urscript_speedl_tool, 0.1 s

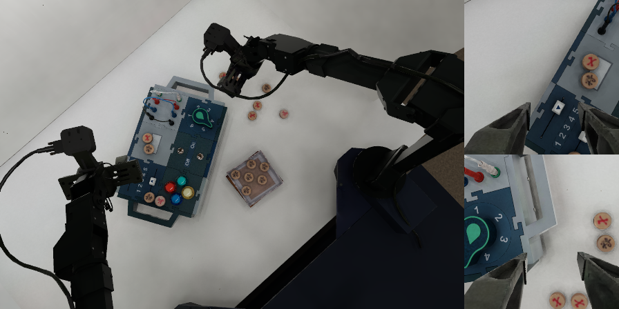R -15 757 317, -44 90 5, 45 17 88, 42. L -266 692 97, -14 86 48, 97 2 25, 41. Camera 904, 0 99 17, 100 0 0

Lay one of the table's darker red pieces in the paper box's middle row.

speedl(in_tool([0.038, 0.086, 0.106, -0.10, -0.41, -0.04]), a=5) # right
rq_move(104) # right
speedl(in_tool([0.082, 0.045, 0.082, -0.16, -0.44, 0.38]), a=5) # left
rq_move(103) # left
